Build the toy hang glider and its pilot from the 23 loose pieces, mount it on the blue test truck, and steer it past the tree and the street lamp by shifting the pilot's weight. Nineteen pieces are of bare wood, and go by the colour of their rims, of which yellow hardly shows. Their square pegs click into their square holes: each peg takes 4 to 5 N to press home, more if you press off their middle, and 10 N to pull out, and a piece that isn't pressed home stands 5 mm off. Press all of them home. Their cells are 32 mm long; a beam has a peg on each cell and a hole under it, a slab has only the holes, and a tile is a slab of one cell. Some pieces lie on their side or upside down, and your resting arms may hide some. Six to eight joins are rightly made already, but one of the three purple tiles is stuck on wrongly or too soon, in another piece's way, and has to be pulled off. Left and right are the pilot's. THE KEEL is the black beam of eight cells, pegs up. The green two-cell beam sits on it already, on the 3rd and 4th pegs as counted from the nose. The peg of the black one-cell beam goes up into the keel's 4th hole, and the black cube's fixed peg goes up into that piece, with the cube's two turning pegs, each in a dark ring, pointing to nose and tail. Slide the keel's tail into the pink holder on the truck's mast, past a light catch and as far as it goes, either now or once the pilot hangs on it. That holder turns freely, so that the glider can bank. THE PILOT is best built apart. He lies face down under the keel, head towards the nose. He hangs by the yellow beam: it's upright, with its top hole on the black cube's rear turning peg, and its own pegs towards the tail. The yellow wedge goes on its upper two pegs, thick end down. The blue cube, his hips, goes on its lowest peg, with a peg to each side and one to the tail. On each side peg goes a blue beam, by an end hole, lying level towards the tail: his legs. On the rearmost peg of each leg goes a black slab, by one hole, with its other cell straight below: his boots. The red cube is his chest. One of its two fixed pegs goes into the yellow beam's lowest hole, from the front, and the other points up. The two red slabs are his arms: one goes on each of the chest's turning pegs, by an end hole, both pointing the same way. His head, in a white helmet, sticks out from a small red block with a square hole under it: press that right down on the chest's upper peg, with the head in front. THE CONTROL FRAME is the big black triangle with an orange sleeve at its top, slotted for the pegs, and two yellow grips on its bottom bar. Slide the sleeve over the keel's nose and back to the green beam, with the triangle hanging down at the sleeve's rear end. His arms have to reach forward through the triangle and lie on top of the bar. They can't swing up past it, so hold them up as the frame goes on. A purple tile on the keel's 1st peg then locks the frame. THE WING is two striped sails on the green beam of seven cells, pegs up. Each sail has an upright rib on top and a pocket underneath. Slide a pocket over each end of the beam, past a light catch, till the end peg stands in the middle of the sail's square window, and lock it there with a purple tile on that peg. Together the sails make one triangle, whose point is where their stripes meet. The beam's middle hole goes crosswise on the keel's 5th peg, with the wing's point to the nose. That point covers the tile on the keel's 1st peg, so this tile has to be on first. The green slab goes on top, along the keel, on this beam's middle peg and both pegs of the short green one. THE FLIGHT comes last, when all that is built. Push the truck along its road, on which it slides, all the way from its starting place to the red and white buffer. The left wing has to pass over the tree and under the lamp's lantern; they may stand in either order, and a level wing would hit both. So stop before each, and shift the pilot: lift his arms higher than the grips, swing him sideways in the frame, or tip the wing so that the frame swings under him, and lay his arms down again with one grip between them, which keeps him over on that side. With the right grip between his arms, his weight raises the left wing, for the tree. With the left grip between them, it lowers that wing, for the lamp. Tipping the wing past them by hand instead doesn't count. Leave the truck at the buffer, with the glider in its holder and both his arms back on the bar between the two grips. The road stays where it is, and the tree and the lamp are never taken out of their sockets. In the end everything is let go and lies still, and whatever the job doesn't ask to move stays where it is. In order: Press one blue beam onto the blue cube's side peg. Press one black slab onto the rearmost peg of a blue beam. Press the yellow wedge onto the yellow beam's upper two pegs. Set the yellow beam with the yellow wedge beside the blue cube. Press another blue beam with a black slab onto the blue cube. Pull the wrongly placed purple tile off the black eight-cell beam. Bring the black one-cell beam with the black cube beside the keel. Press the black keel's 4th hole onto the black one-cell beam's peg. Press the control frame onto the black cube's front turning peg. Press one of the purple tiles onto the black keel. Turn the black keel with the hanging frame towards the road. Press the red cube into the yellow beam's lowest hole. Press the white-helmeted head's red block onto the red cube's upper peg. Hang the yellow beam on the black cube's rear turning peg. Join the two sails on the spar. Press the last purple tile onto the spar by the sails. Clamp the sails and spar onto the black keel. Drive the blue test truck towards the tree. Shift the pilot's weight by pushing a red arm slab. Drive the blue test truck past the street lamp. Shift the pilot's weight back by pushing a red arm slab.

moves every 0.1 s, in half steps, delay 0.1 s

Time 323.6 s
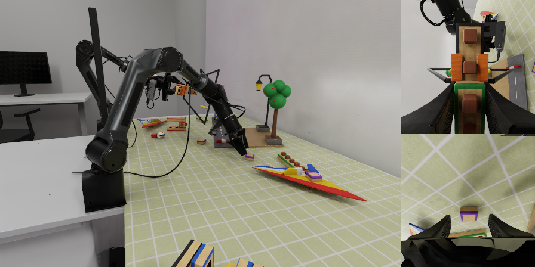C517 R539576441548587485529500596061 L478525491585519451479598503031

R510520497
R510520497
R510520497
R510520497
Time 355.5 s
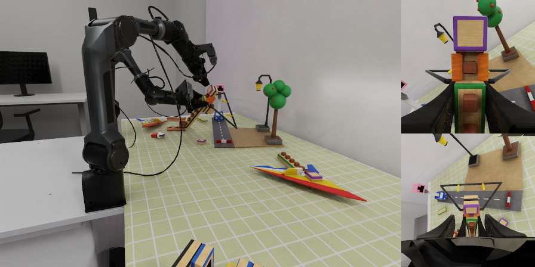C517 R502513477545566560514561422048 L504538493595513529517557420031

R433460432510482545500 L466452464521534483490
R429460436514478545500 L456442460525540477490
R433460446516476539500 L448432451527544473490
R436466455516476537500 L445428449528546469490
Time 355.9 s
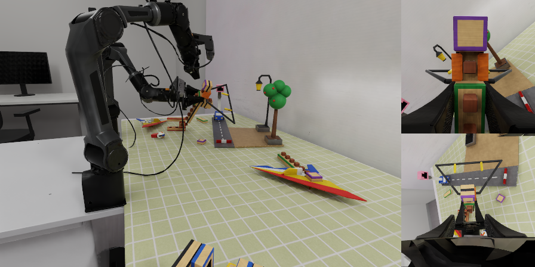C517 R493506465524570567504568427048 L499530487599503512507564424031

R444476465516478531500 L446430451526544469490
R449482473517480527500 L448436455524540471490
R465490486511486517500 L456446464517532475490
R478494495506490508500 L461456470515526479490
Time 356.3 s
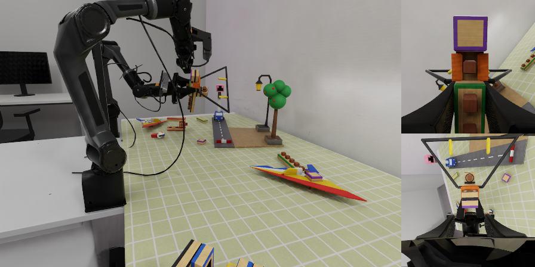C517 R485501459507566575499575434048 L491519478598488486500574433031

R488498499502494504500 L475474485509516486490
R492500500 L486488497504508492490
R492502500 L494498506
R492502500 L495500510
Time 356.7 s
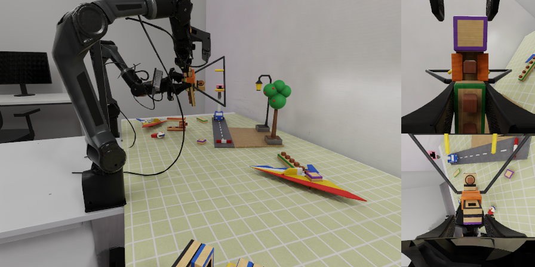C517 R484501459505564576499577436048 L488515474595482475498578437031

R492502500 L495500510
R492500500 L495500510
R492500500 L495500510
R494500500 L495500510
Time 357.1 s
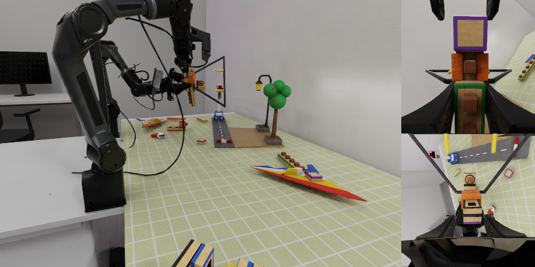C517 R484501459504564576499577436048 L488515474595482475498578437031

R496500498 L498500508
R496500498 L500500504
hold
hold
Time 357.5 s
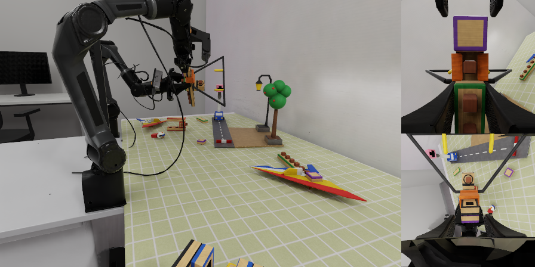C517 R484501459503564576499577436048 L487515475595481476499577437031

hold
R497510510
R499518520502500498500
R499518520
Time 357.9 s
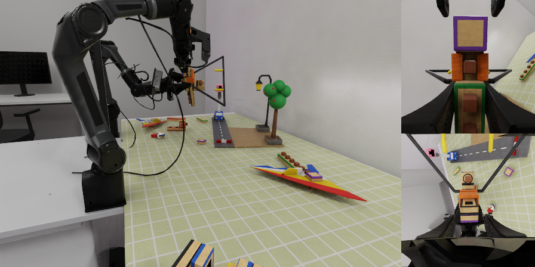C517 R483501459503565576499576435048 L487515475595481476499577436031

R503516522
R505514522
R505514522
R505516520
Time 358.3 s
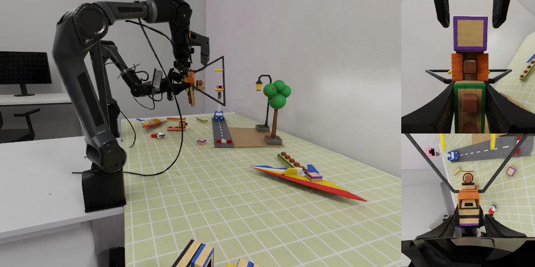C517 R483503462503563577499577437048 L487515475595481476499577436031

R507518518
R507518518
R509520520
R509520518
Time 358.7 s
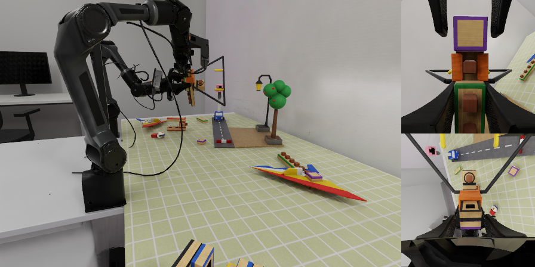C517 R482505464503563578500578437048 L487515475595481476499577436031

R509516514500502498460
R508512508500502498460
R508510506498502498467
R508508506498502498470
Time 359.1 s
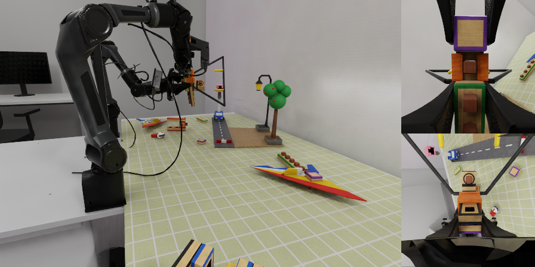C517 R483506465503563578499578437031 L487515475595481476499577436031

R508508506500502498470
R506506506500502498470
R508508506
R508508506
R508506506
R508506506
R508508506
R508506506
R508506506
R508508506
R508508506
R508506506
R508506506
R506506506
R508506506
R508506506
R508506506
R508506506
R508506506
R506506506
R506506504
R506506504
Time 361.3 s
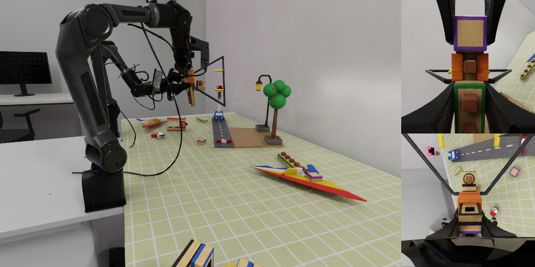C517 R483506465503563578500578437031 L487515476595481476500577437031

R504506502
R504506502
R504506502
R504506502
R504506502
R504504502 L498498500498500500517
R504504502 L498498500498500500517
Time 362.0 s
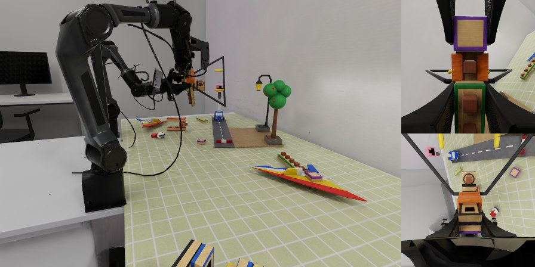C517 R483506466504563578500578437031 L487515476595481476500578437032

R502502502 L498498500498500500514
R500494502
R498492500 L498500496
R500492500 L498500496
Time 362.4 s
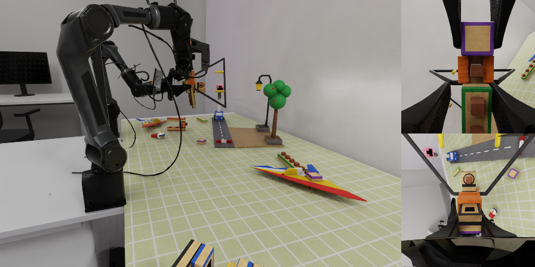C517 R484508466504564577500577436031 L488515476595481477500577436047

R500492500 L498500496
R498492500 L498500496
R498492500 L498500496
R500492500 L498500496
R500492500
R498492500
R500492500
R500492500
R500492500
R498492500
R498492500
R500492500
R500492500
R500494500
R500492500
R498492500
R498492500
R500492500
R500492500
R500492500
R498492500
R498492500
R500492502
R500494500
R500494500
R500492500 L476506505
R498492502 L451514510
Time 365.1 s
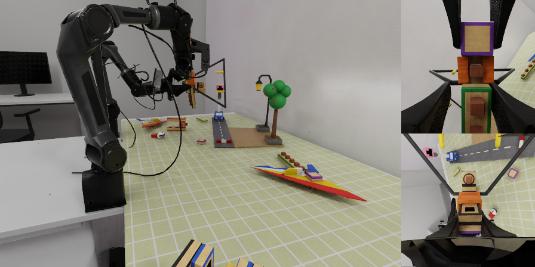C517 R483508466504564577500577436031 L487515476596481477500577436047

R498492502 L440530531497496512526
R500492502 L445542555495492524526
R509496488504510506490 L467572586492484544513
R517504477505522514490 L487598599491480560500
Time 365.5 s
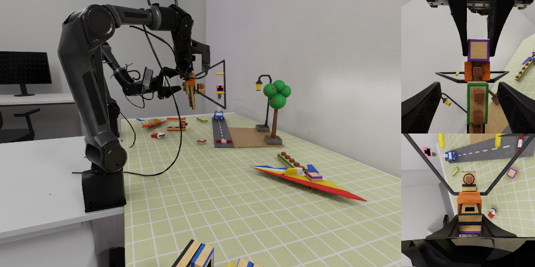C517 R484509466504564576499576436031 L477514477595483475496575434072

R526508463509534524490 L496612610484472571500
R530504456512540531490 L496616616482468577500
R533500452516546533490 L494618616478466579500
R535498452518548535490 L492610616476462579500
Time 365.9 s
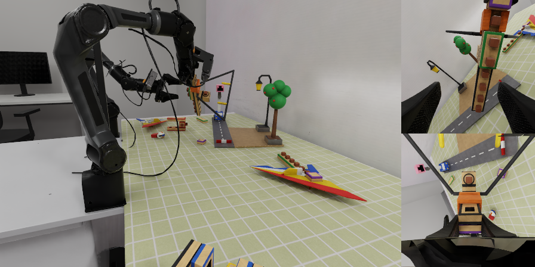C517 R488515460508565575477575438031 L476527492598514486480566428072

R537500450518552535490 L490602610474460577500
R537502450518552535490 L487596603474460575500
R537502450520552535490 L483594597470458575500
R537502450522552535490 L481596593468456576500
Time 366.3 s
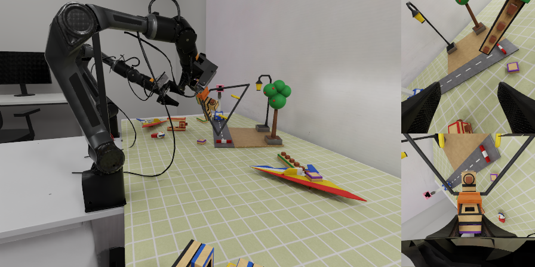C517 R495519452518563575447571453031 L475539508588548500474548416072

R537502452522552535490 L479594591468456576500
R537504452522552533490 L477590589468458574500
R537504452524552533490 L476584579468460570500
R537504450524552533490 L474578571467462566500
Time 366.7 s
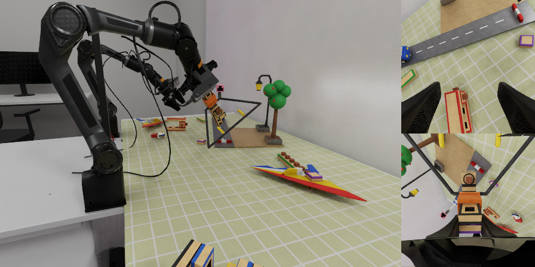C517 R502523444528562573423560478031 L474549522564577507479527406072

R537504450526552531490 L473574561469464560500
R537504450526552531490 L473572557471468555500
R537504452526552531490 L478572543476472545500
R537504452528552532490 L482572535478478537500
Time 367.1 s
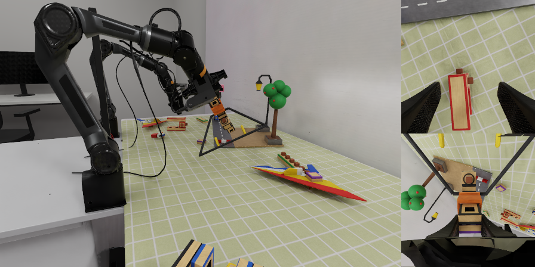C517 R509528435538561570411545508031 L473558531539592505490509401072

R537504452529552530490 L483556521485484525500
R539506450531552530490 L483538515489488517500
R539506450531552530490 L484524509489492511500
R539508450531552530490 L484520507491492510500
